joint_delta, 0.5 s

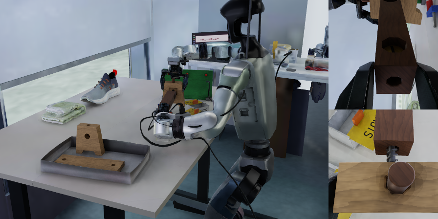R joints -89 -50 77 29 51 2 79, 304 -34 141, -23 68 -69, 95 32 0, 76. L joints -13 51 2 19 73 -72 43, 257 136 115, 46 -88 9, 4 -8 -100, 28. Camera -339 1240 549, 45 -83 -33, -88 -47 0

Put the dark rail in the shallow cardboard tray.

R500500500500500500500460 L497520501524540486563472
